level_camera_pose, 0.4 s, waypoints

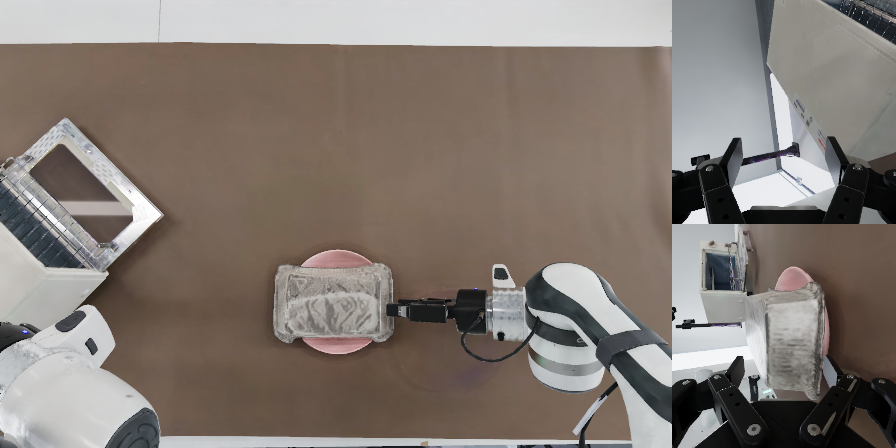R 100 796 -62, -93 37 2, 37 93 2, 84. L -474 534 -60, -86 42 27, 40 91 -12, 70. Camera 874, 0 99 11, 100 0 0
R525699235407537502537593502084 L382634235414542527540591488070

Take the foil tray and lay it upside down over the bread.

R538694235407537503537593499084 L382634235414542527540591487070
